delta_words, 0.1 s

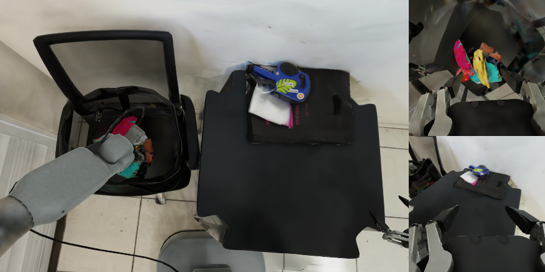R 530 687 -45, -33 58 75, 92 2 39, 100. L -250 918 146, -14 97 18, 72 23 -66, 81. Camera 894, 3 98 21, 100 -3 0

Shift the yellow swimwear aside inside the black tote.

L close 4
